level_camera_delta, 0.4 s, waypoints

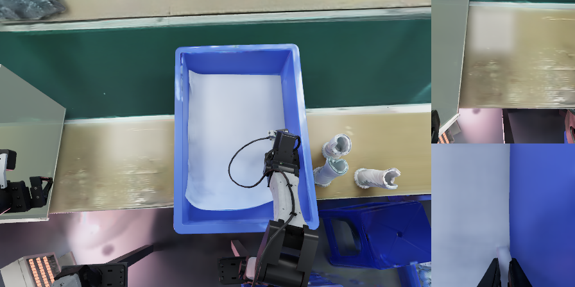R 239 929 190, 35 87 34, 92 -38 4, 9. L -445 651 70, -2 89 46, 100 -2 7, 98. Camera 965, 0 97 25, 100 0 0

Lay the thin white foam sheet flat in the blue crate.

R507498501502500498491 L500500500
